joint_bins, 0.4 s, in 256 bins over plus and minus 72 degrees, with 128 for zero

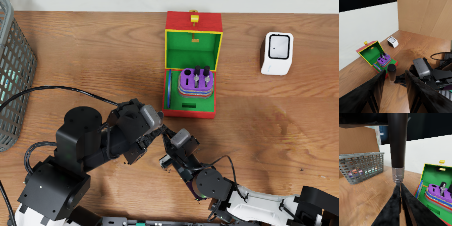R joints 66 83 20 68 29 -2, 237 52 220, 82 57 7, 58 -82 0, 5. L joints -24 49 56 -34 26 18, 222 60 319, 53 -73 -43, -83 -55 -9, 39. Camera 27 26 893, 35 1 -94, 0 -100 -1

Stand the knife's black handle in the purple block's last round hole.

128 128 128 128 128 128 0 127 130 126 132 127 127 111
